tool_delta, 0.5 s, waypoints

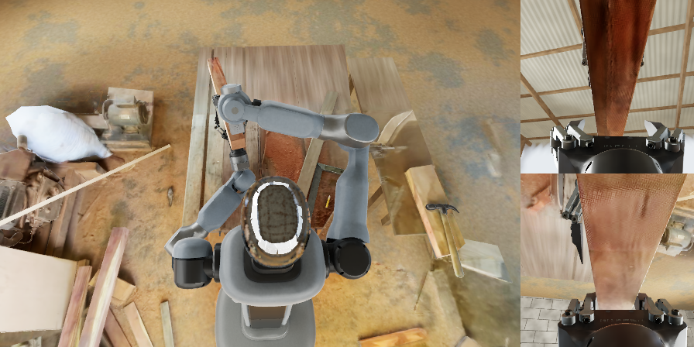R -131 781 757, -22 62 75, -96 0 -28, 48. L -123 831 746, -21 -65 73, 96 0 28, 86. Camera 1205, 0 88 48, 100 -1 0

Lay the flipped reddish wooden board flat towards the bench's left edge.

R500500500500500500456 L520500516499500499459
